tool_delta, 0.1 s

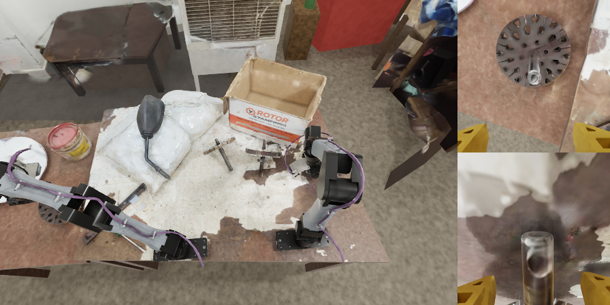R 354 949 460, 32 94 9, -29 1 96, 57. L -665 775 278, -29 94 18, 93 24 28, 56. Camera 976, -1 87 50, 100 2 0

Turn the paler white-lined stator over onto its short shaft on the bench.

R501500502500502500499 L500500500500500500499
